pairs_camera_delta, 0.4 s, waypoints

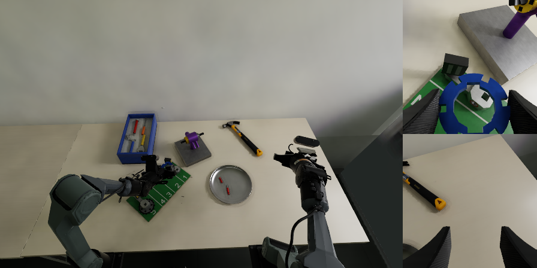R 351 87 747, 25 -13 96, 94 25 -21, 47. L -163 155 925, 28 -18 94, 95 -9 -30, 62. Camera 895, 0 -64 -77

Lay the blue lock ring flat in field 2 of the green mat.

R: position x=+0 y=+0 z=+0 rotation rx=+0.0 ry=+0.1 rz=+0.0 grip=-1 | L: position x=-5 y=+29 z=+12 rotation rx=+3.9 ry=-5.1 rz=+16.9 grip=-41
